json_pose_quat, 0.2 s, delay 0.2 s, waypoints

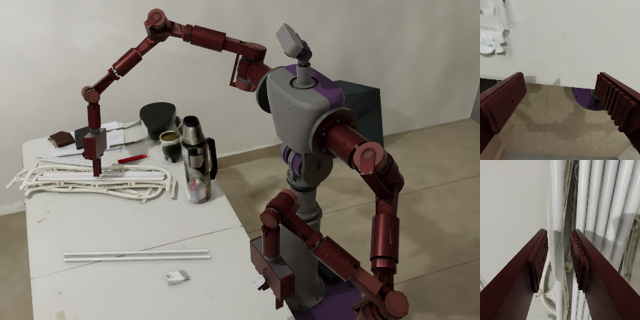R 634 -475 80, 16 26 -95, -44 -84 -31, 20. L 367 405 129, -7 -2 -100, 0 -100 2, 66. Base. Head -20 54. Camera 914 1260 1279, -38 -73 -56, -89 46 0
{"right": {"position": [0.634, -0.475, 0.080], "rotation": [0.149, -0.959, 0.238, -0.046], "gripper": 0.020}, "left": {"position": [0.367, 0.405, 0.129], "rotation": [0.012, 0.999, 0.001, -0.036], "gripper": 0.066}, "base": [0.000, 0.000, 0.000], "head": [-0.341, 0.942]}

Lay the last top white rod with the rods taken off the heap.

{"right": {"position": [0.646, -0.477, 0.076], "rotation": [0.149, -0.959, 0.238, -0.047]}, "left": {"position": [0.366, 0.405, 0.129], "rotation": [0.014, 0.999, 0.001, -0.035], "gripper": 0.067}, "head": [-0.337, 0.941]}
